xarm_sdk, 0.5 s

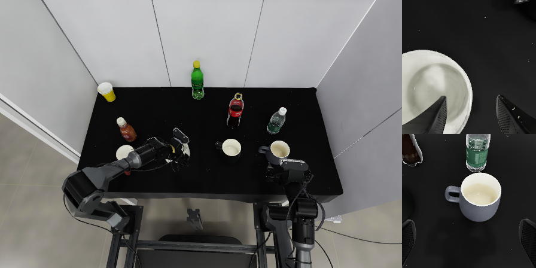R 150 -325 193, 78 -8 -63, -9 -100 1, 98. L 250 59 83, 27 -35 -90, -69 -72 7, 45. Camera -120 -35 977, 47 2 -88, -1 -100 -2
right.set_servo_cartesian([150.4, -325.2, 192.8, 178.8, -51.2, -4.1])
right.set_gripper_position(841)
left.set_servo_cartesian([250.3, 58.7, 83.2, 175.7, -25.6, -42.2])
left.set_gripper_position(390)

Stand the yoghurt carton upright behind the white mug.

right.set_servo_cartesian([150.5, -325.2, 193.0, 178.8, -51.2, -4.1])
right.set_gripper_position(849)
left.set_servo_cartesian([248.6, 119.9, 162.1, 176.3, -30.3, -50.8])
left.set_gripper_position(828)
